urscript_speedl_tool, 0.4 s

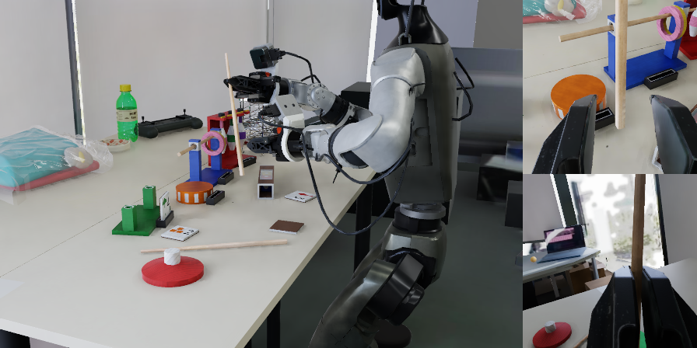R -60 161 1214, -73 -24 -64, -68 16 72, 5. L -6 271 1158, -68 18 71, 72 1 69, 30. Camera 400, 0 27 96, 100 0 0

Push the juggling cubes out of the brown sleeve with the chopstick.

speedl(in_tool([0.000, 0.000, 0.000, 0.00, 0.00, 0.00]), a=5) # right
rq_move(255) # right
speedl(in_tool([0.004, 0.002, 0.048, -0.01, 0.00, -0.04]), a=5) # left
rq_move(160) # left
